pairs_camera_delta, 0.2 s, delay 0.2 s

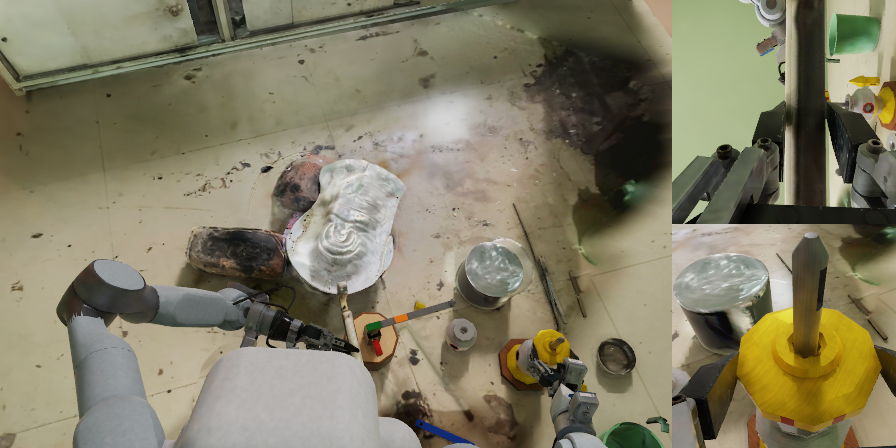R 510 293 1298, 12 -54 83, 99 14 -6, 84. L 40 278 1200, 95 29 -13, -1 45 89, 26. Camera 1476, 2 -45 -89

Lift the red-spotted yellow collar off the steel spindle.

R: position x=-1 y=-34 z=-65 rotation rx=+0.2 ry=-0.1 rz=-0.2 grip=-41 | L: grip=-26
